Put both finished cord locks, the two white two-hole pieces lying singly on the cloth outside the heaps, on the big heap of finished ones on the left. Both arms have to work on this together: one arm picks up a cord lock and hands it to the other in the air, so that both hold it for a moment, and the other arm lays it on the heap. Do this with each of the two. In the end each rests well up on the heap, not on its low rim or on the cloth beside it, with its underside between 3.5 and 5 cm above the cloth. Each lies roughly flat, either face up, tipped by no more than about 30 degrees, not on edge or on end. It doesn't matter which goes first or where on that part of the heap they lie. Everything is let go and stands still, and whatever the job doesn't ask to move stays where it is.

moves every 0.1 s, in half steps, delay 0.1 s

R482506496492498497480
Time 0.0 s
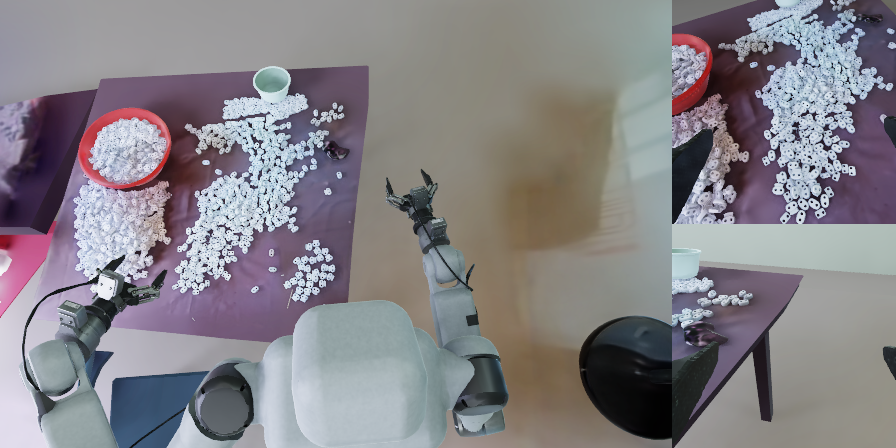C573 R548805383476529593597497525098e583796225 L393766310525559577595501468100e410739170

R462512493485498495480
R417514487469494491466e508510554
R382522479455492488476e651466657
R360514477452488485466
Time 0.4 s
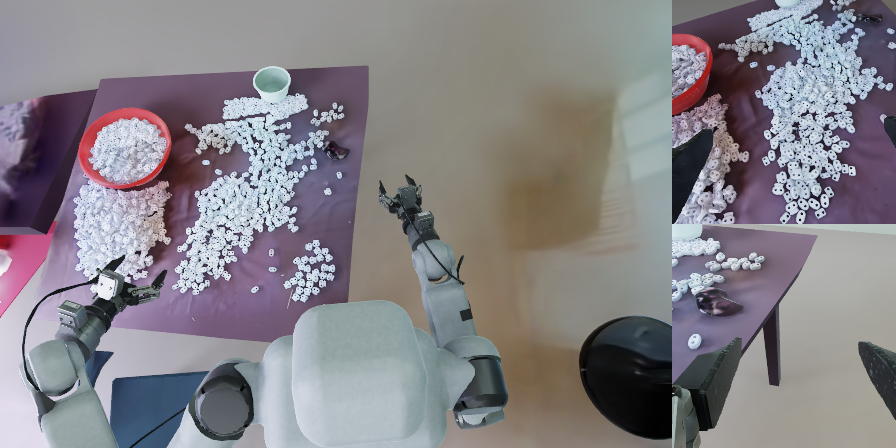C573 R532807381475547584596501528061e591793242 L393766310525559577595501468100e410739170

R352544463440484472476e672368835
R344572450426484464474e585348863
R351592442416482455484e502344856
R393610455426486452491e461366788
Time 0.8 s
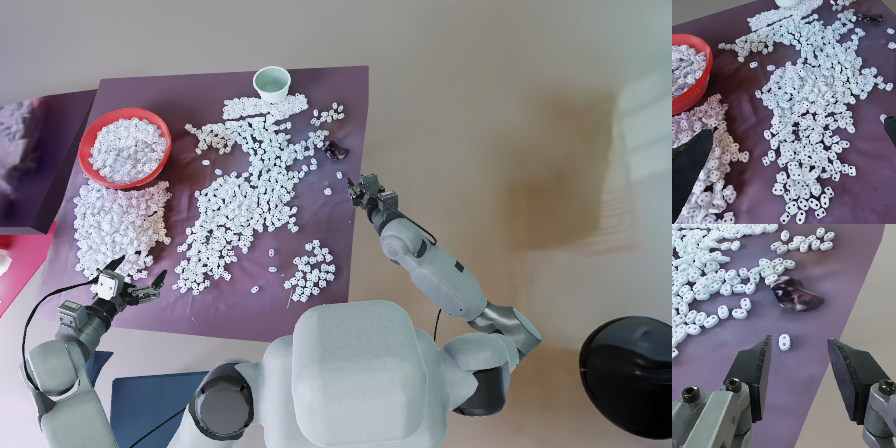C573 R507810378469566568594509534033e604783274 L393766310525559577595501468100e410739170

R427614473441488453500e438388724
R467588497466492464500e453414647
R498546523494498483500e482448566
R508524513500500494500
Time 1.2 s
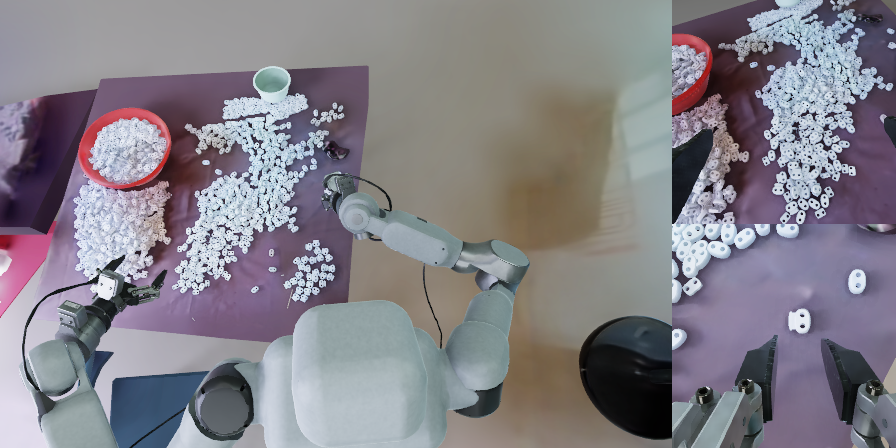C573 R497827375481586547592499538031e598770303 L393766310525559577595501468100e410739170

R504510501
hold
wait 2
R497506508
R493514514
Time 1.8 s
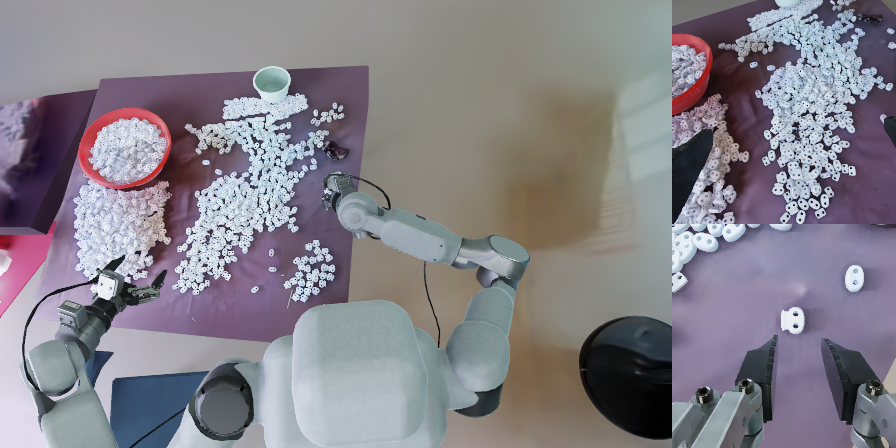C573 R497828376481586547592499538031e598767306 L393766310525559577595501468100e410739170

R485528522e490476528
R482538525e487468536
R492536523
R497534514
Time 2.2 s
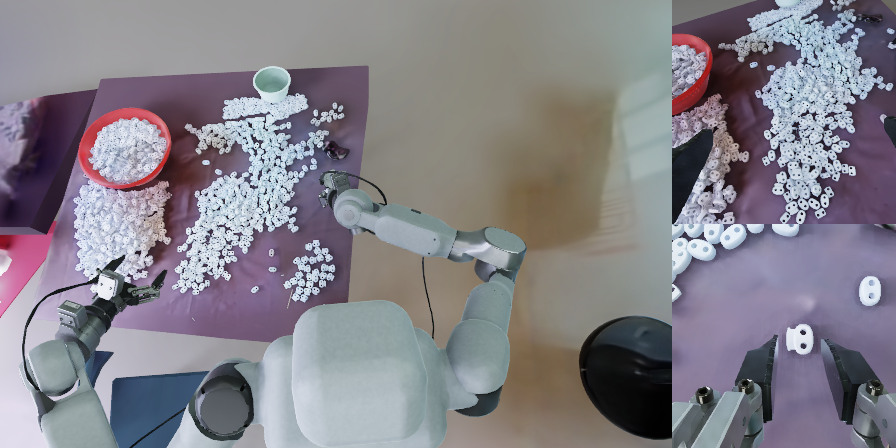C573 R494834380481586547592499539031e596764310 L393766310525559577595501468100e410739170

R498526506e498476518
R499518502e502466524
R503506503
R505502504
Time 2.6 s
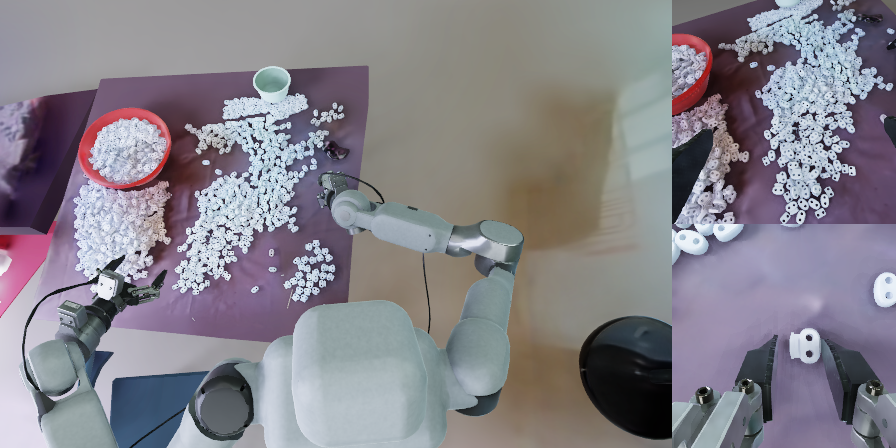C573 R494837381481586547592499539031e595761313 L393766310525559577595501468100e410739170

hold
hold
hold
R502500501500498500479
R502500501500498500479
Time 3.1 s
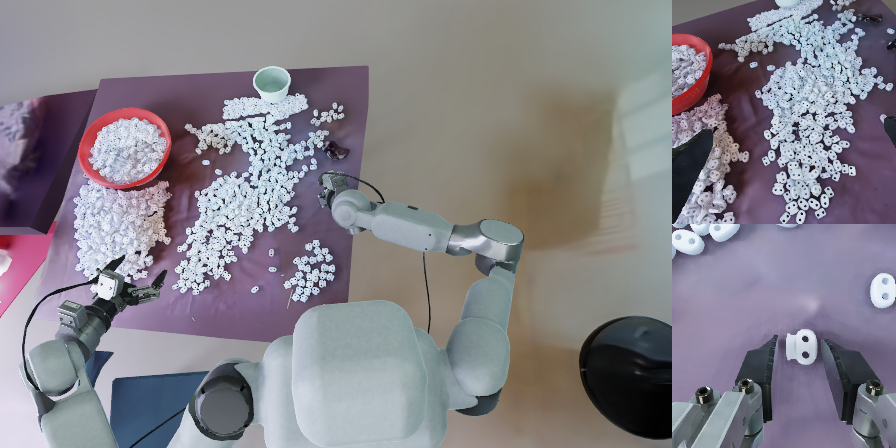C573 R494838381481586547592499539021e595760313 L393766310525559577595501468100e410739170

R502500501500500500485
R498500499500500500492
R498500499500500500492
R498500499500500500492
R498482499
R500464500
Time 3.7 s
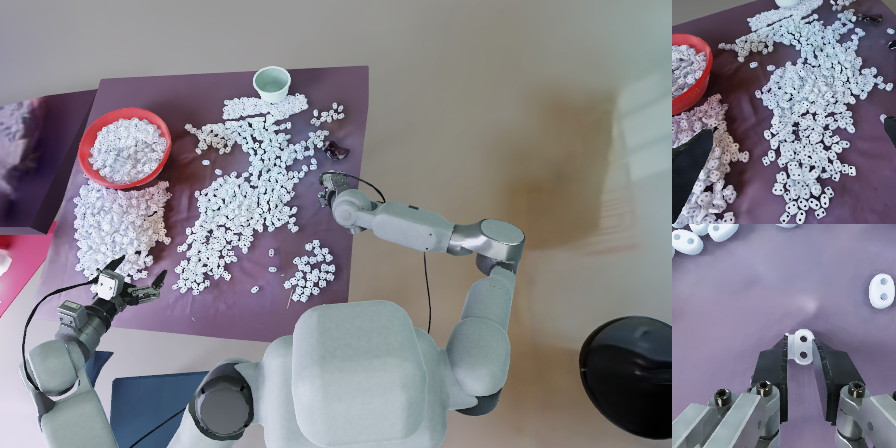C573 R494836380482586547592499539018e596758314 L393766310525559577595501468100e410737170

R488422493494498511490e521454518 Le495460490
R478392485489498519490e533440520 Le493448489
R461396479483498536490 L506506500501504498490
R445422463476498549490 L514500507506506494490
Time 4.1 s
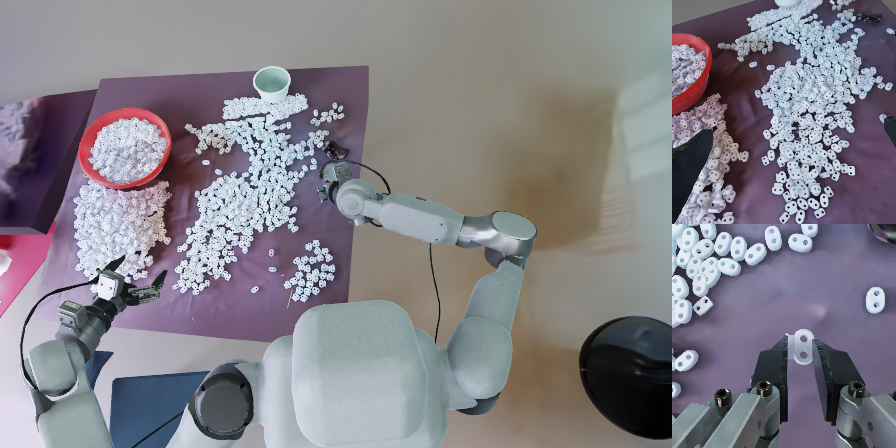C573 R487818376463586536590522539018e602753314 L394766310527558577594501467096e409734169

R452440457471498551490 L529502515513512488483e491482501
R447442453470498553490e541486481 L543504522519518483488e485488505
R448442456471498551490e536486483 L548512520519518482483
R452444457471498549490 L548508522521518478488
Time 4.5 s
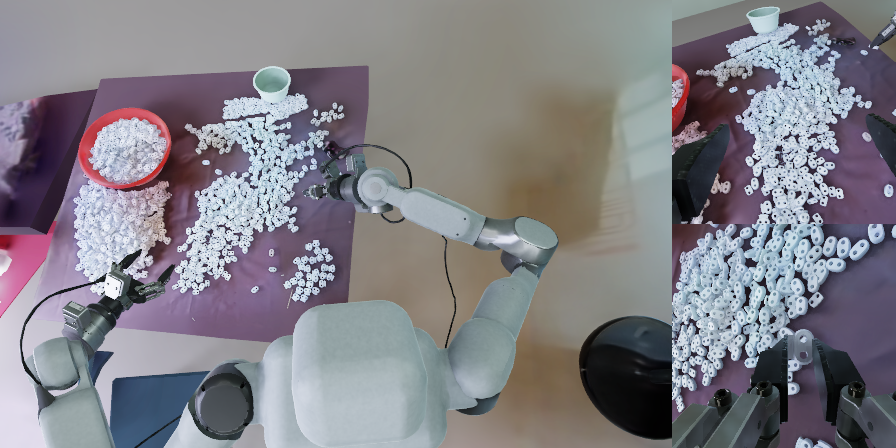C573 R477807367435574519575557533018e608752310 L402767314540546579590498456079e407736171

R449442458469498550490 L549506524521520478483
R452448457469498550490 L546508525523520478488
R452448457469498550490 L546508525523520478483
R452450455469498550490e499524485 L544508525521518478488
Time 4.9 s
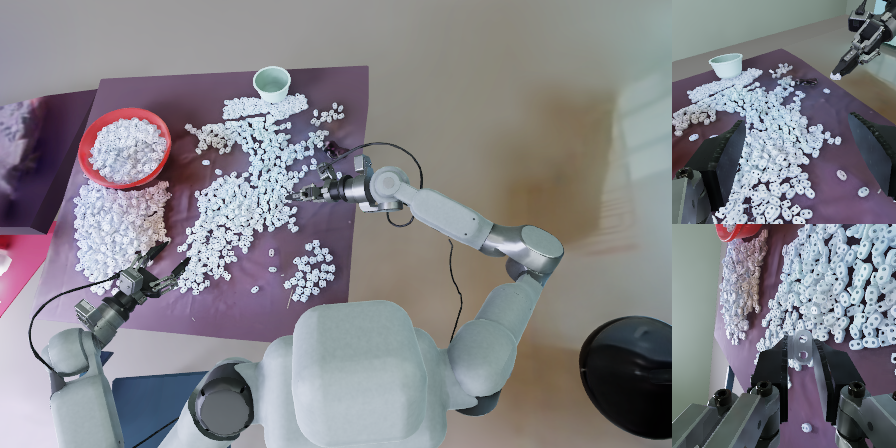C573 R464792356409542502542589516018e610757305 L415768319560524576579493439058e402743179

R450448456469498550490e491526488 L544506525521518478483
R449452454467498550490 L544508525521518478488
R448452451467498550490 L542508524521518478482
R447450453466498552490 L542508524521518478488
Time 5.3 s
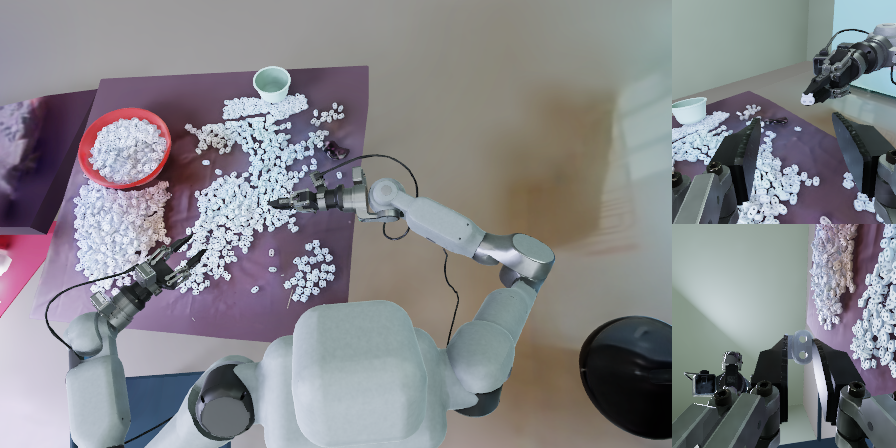C573 R454779347400505495505600494018e605765302 L426769323574503567567494426038e396750189

R449448454468496552490e453550489 L547506530518516479492
R450454456470498549490e446546491 L549504535518512481500
R458466463474498537490 L543500535511506487500
R464472465478498532490 L533498531503500492500e485504529
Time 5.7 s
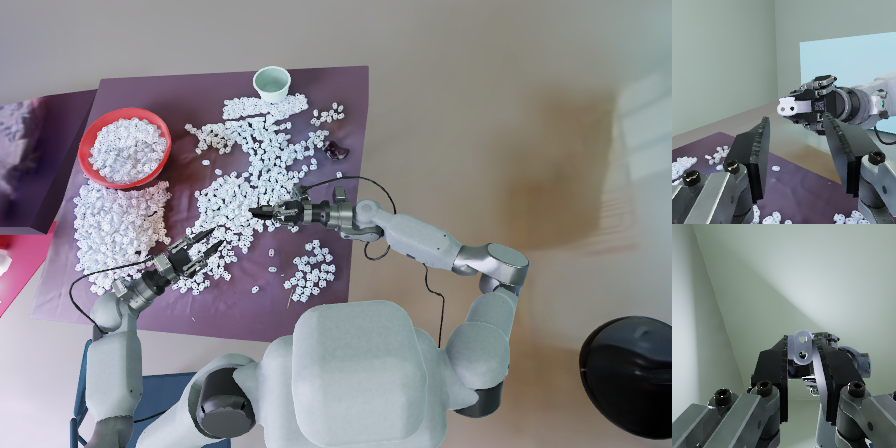C573 R444769339404471495473593475018e597774300 L436770329580490559559495419034e393756199

R477482481485498522490 L517494523e486492514
R485490488491498514490e480504508 L512494513
R496496499496500505490e495492513 L500498506
R497502497 L495498502
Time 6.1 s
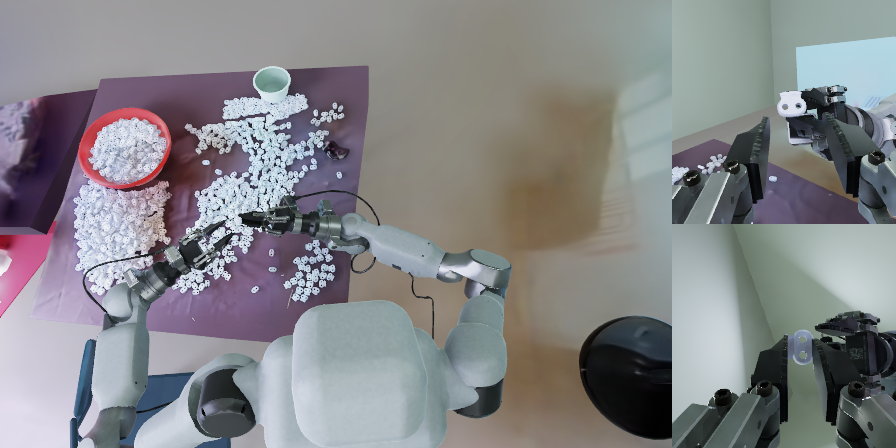C573 R442767336407463496466589469018e592777299 L440769332580490559558496419034e392757201

L491498501
L491498501
L490498503
L490498503
L493500502
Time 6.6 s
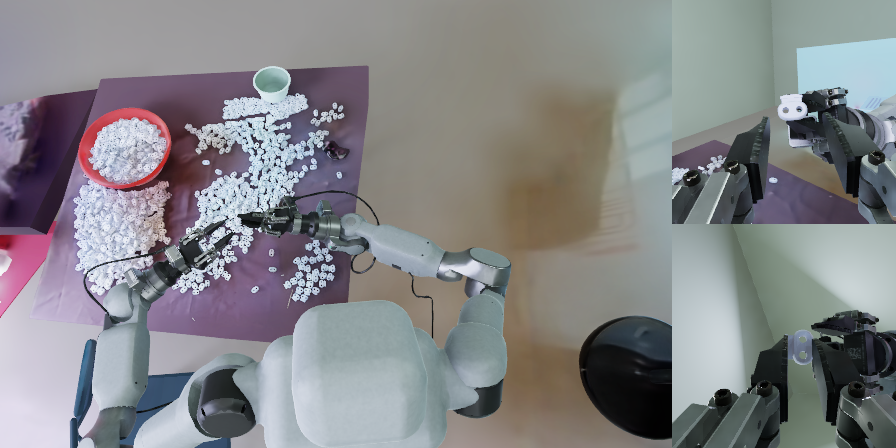C573 R442767336407463496466589469018e592777300 L439769332580489560559495420034e391756201

L496502501
hold
hold
L505498504
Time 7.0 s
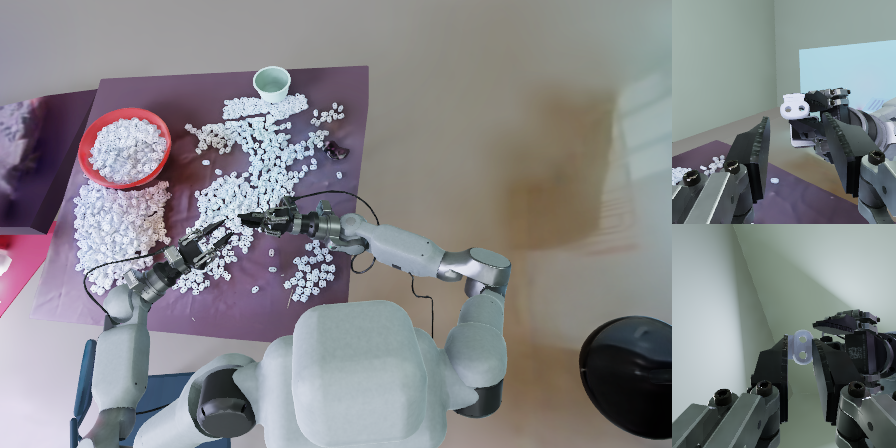C573 R442767336407463496466589469018e592777300 L439769332579489560560495420034e391756202

L514498509502502501500
L523496513
L525494518
L521496512
